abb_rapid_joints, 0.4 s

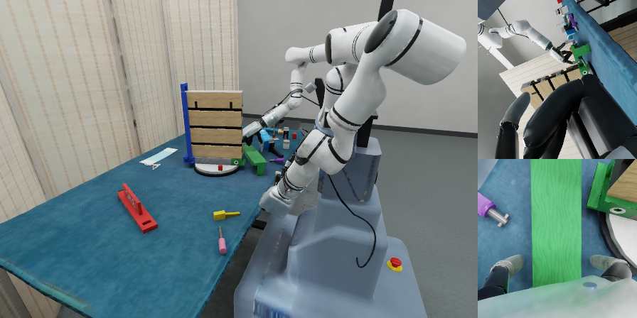R joints 54 -81 -9 -93 -56 51 -20, 364 -159 38, -19 32 -93, 87 50 0, 84, tips -5 74 141, -13 146 153, -15 87 76, -34 79 72, -51 80 66. L joints 19 -62 -33 -107 23 -14 -7, 155 241 104, 42 -91 5, 36 11 -93, 73, tips 5 78 138, 19 142 152, 21 87 84, 37 78 73, 54 80 67. Camera 1 906 486, 34 -85 -40, -93 -37 -1
T_ROB_R: MoveAbsJ [54.4,-80.6,-9.1,-93.1,-56.3,51.0,-19.9], vmax, fine, tool0;
T_ROB_R: g_MoveTo 83.7;
T_ROB_R: Set_thumb [-4.9,74.4,141.3];
T_ROB_R: Set_index [-12.7,145.7,152.7];
T_ROB_R: Set_middle [-15.4,86.8,76.4];
T_ROB_R: Set_ring [-34.2,78.7,72.5];
T_ROB_R: Set_little [-51.4,80.2,66.2];
T_ROB_L: MoveAbsJ [18.8,-62.1,-32.6,-107.1,23.4,-13.9,-7.0], vmax, fine, tool0;
T_ROB_L: g_MoveTo 72.6;
T_ROB_L: Set_thumb [5.2,77.8,138.1];
T_ROB_L: Set_index [18.6,141.9,151.5];
T_ROB_L: Set_middle [21.2,86.7,83.7];
T_ROB_L: Set_ring [37.0,77.6,72.6];
T_ROB_L: Set_little [54.4,80.3,67.3];

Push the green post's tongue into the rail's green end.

T_ROB_R: MoveAbsJ [54.0,-82.0,-9.2,-91.7,-56.6,51.1,-19.8], vmax, fine, tool0;
T_ROB_R: g_MoveTo 36.8;
T_ROB_R: Set_thumb [-4.1,84.5,134.1];
T_ROB_R: Set_index [-13.9,133.5,152.8];
T_ROB_L: g_MoveTo 77.6;
T_ROB_L: Set_thumb [5.1,78.5,137.6];
T_ROB_L: Set_index [18.7,141.1,151.5];
T_ROB_L: Set_ring [37.0,77.7,72.5];
